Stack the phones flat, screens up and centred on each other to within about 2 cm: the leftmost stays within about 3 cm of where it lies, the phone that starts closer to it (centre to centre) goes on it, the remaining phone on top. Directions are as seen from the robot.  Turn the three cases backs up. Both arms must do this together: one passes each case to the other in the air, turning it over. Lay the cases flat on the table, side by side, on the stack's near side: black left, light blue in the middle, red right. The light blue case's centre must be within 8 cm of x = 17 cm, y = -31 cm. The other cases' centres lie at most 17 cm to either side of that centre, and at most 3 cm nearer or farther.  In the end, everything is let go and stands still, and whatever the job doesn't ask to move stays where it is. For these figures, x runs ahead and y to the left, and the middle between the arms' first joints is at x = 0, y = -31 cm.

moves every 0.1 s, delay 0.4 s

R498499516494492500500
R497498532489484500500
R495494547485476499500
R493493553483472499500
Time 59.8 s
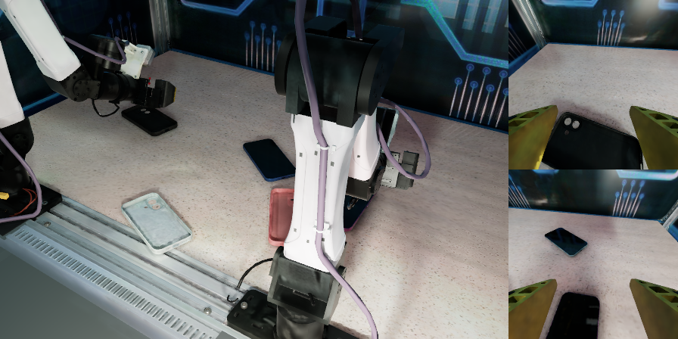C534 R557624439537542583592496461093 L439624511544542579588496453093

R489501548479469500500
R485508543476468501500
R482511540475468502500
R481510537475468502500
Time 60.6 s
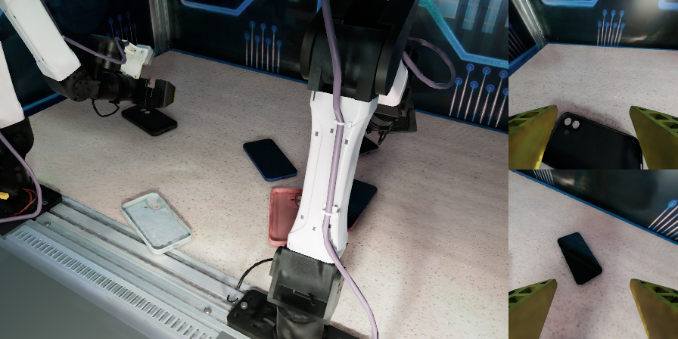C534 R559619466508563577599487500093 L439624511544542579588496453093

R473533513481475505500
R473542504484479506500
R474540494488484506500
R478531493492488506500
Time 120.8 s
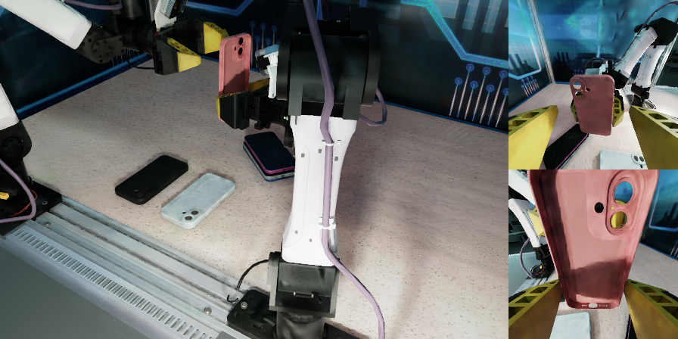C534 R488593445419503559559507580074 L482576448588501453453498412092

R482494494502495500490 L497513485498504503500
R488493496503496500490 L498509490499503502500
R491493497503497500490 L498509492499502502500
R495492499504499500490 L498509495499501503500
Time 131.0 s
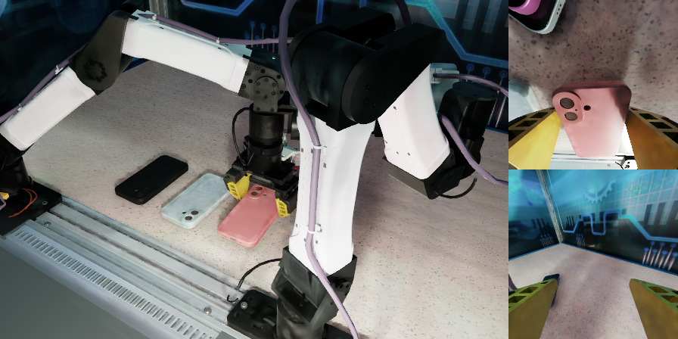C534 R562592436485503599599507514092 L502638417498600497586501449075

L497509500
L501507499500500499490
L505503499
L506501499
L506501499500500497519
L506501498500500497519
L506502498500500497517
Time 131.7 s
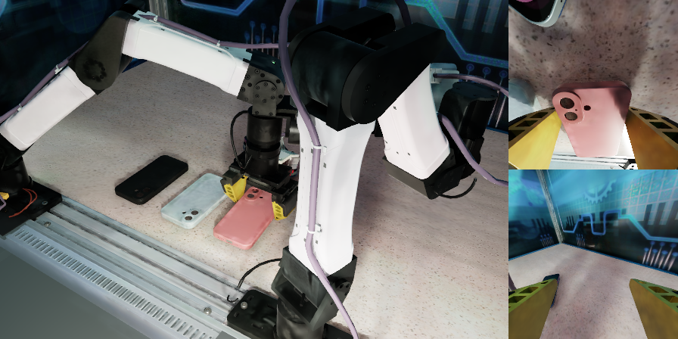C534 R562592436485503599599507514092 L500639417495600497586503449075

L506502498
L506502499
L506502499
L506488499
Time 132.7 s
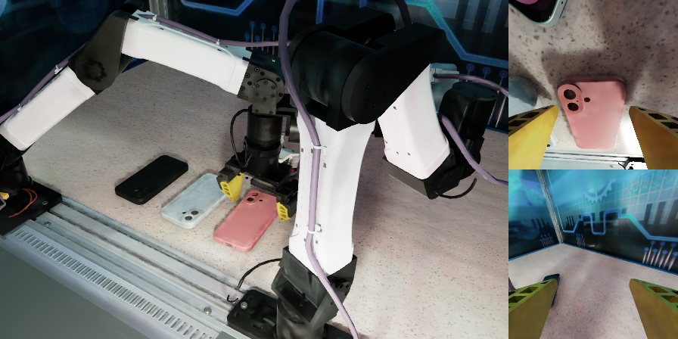C534 R562593436485503599599507514092 L501637417496600497586502449092

L465467565500477494500
L471477561500477493500
L474482558500478492500
L474482559501478491500
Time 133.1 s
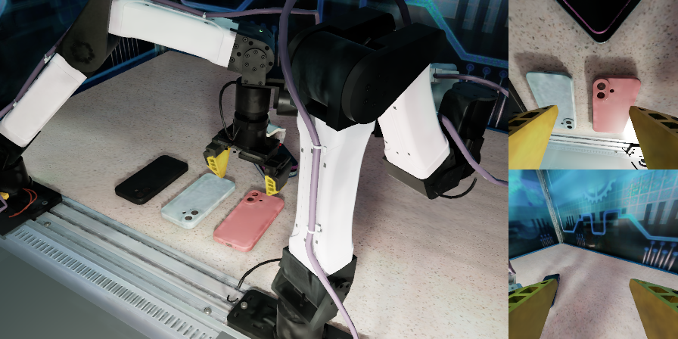C534 R562593436485503599599507514092 L492628426492600497590506456092

L474480560501478491500
L474479561502478491500
L473480561502479491500
L470481560502480492500
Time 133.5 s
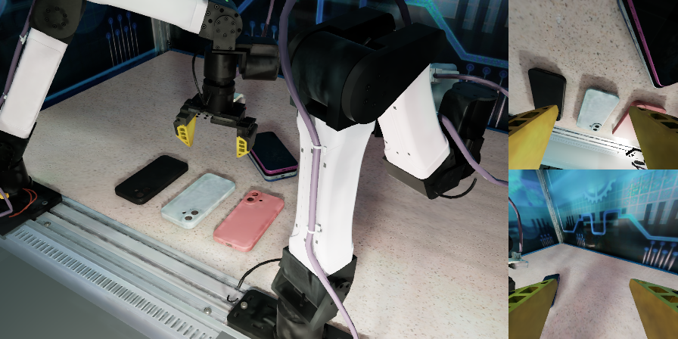C534 R562593436485503599599507514092 L477624446490599495597508477092

L468481560502481492500
L474481552503485492500
L478482543503488492500
L487484529502493493500
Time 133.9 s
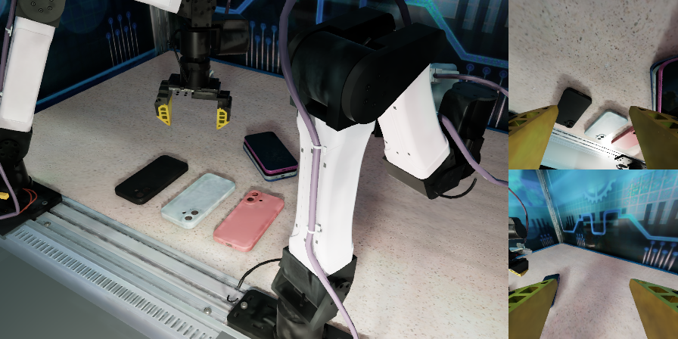C534 R562593436485503599599507514092 L466621465493600494600507501092

L492484520502495493500
L499487511502497494500
L504488506503498495500
L505488504503498495500
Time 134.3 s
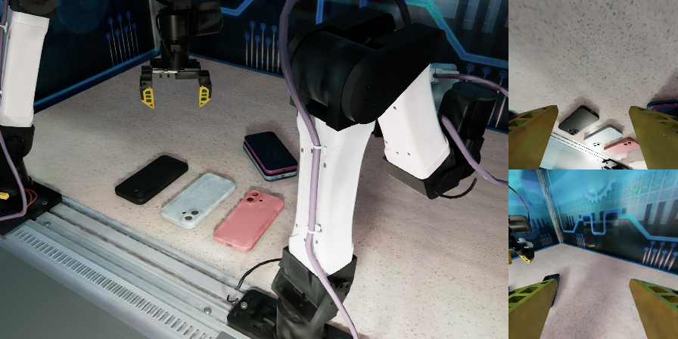C534 R562593436485503599599507514092 L455619481496600494598505519092

L505488504503498495500
L505488504503498495500
L505488504502498495500
L505488504502498495500
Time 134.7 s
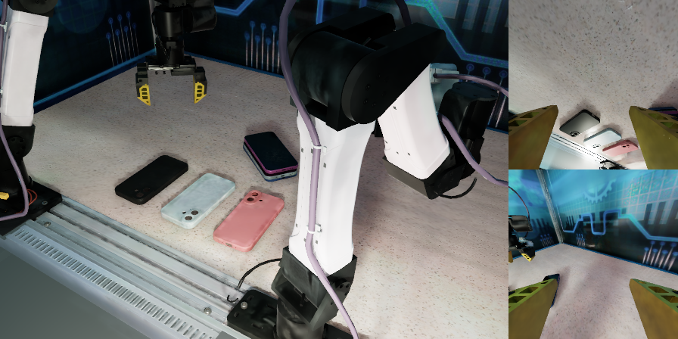C534 R562593436485503599599507514092 L453619484496600494598505521092

L505488504503498495500
L505488504503498495500
L505488504502498495500
L505488505503498495500
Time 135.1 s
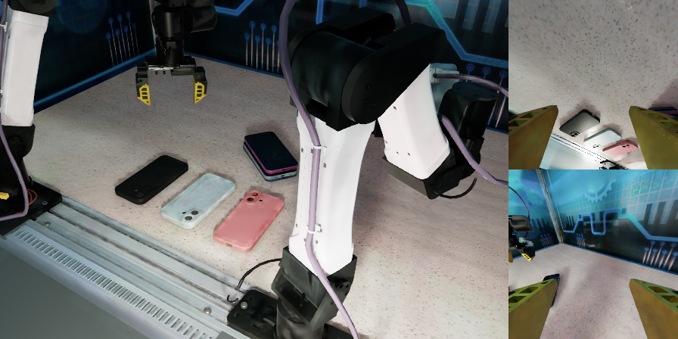C534 R562593436485503599599507514092 L453619484496600494598505521092

L505488504503498495500
L505488504503498495500
L505488504502498495500
L505488504502498495500
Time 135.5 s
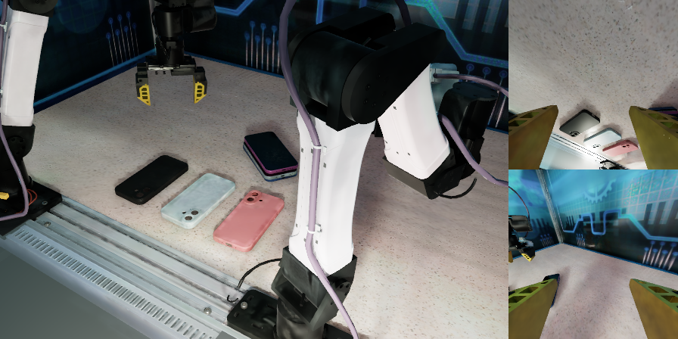C534 R562593436485503599599507514092 L453619484496600494598505521092

L505488504503498495500
L505488504503498495500
L505488504502498495500
L505488504502498495500
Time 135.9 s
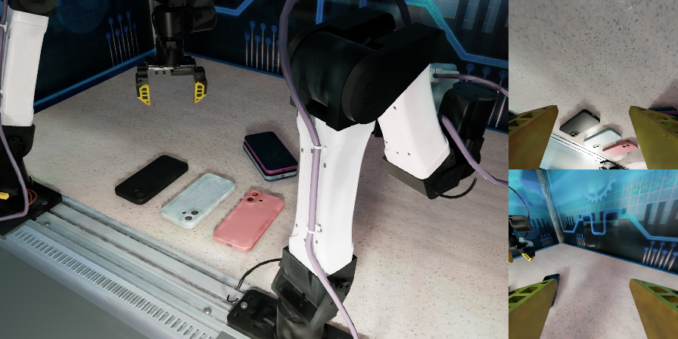C534 R562593436485503599599507514092 L453619484496600494598505521092

L505488504503498495500
L505488504503499495500
L505488504502498495500
L505488504503498495500
L505488504503498495500
L505488504503498495500
done
